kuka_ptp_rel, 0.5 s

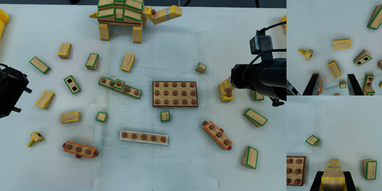R joints -68 -84 83 -115 -34 42 -9, 374 -298 128, 45 3 -89, 4 -100 -1, 31. L joints -23 71 -13 -118 64 88 -18, 279 333 152, 0 0 -100, 94 -34 0, 47. Camera 154 0 623, 29 0 -96, 2 -100 1

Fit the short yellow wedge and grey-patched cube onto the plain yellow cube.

R: PTP_REL {A1 0.17, A2 0.37, A3 0.04, A4 0.52, A5 0.21, A6 -0.19, A7 0.02}
R: GRIP(0.0)
L: GRIP(47.8)
